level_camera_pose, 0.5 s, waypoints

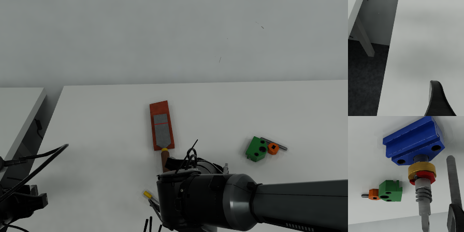R 51 481 277, 27 76 58, -89 -3 45, 6. L -313 458 230, -10 71 69, 99 0 14, 35. Camera 580, -4 74 67, 100 5 0
R513620319527576558411497545006 L422615307490571569599500514035

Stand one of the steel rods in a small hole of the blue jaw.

R515621319528571565408500540000
